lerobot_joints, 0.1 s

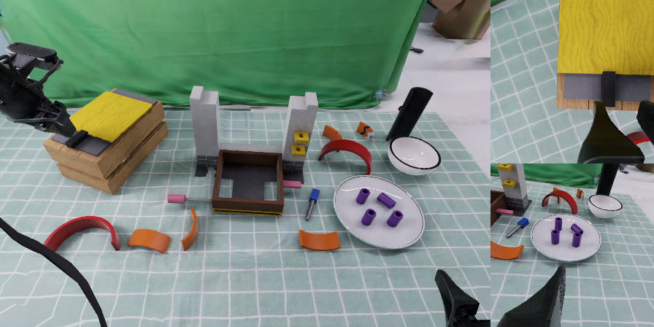R joints -1 3 0 -12 20 1, 171 -303 131, 92 -4 -39, 1 -99 11, 99. L joints 14 102 -86 -14 59 41, 422 359 166, 38 -13 -92, -35 -94 -2, 37. Camera 12 29 517, 69 -2 -73, 1 -100 3
{"right_j1.pos": -0.9, "right_j2.pos": 2.5, "right_j3.pos": 0.2, "right_j4.pos": -11.8, "right_j5.pos": 20.0, "right_j6.pos": 1.5, "right_grip.pos": 100, "left_j1.pos": 14.0, "left_j2.pos": 101.8, "left_j3.pos": -86.5, "left_j4.pos": -13.7, "left_j5.pos": 58.9, "left_j6.pos": 41.0, "left_grip.pos": 37}

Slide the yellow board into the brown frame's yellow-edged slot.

{"right_j1.pos": -0.9, "right_j2.pos": 2.5, "right_j3.pos": 0.2, "right_j4.pos": -11.8, "right_j5.pos": 20.0, "right_j6.pos": 1.5, "right_grip.pos": 100, "left_j1.pos": 14.6, "left_j2.pos": 103.8, "left_j3.pos": -88.7, "left_j4.pos": -14.8, "left_j5.pos": 60.9, "left_j6.pos": 42.4, "left_grip.pos": 36}
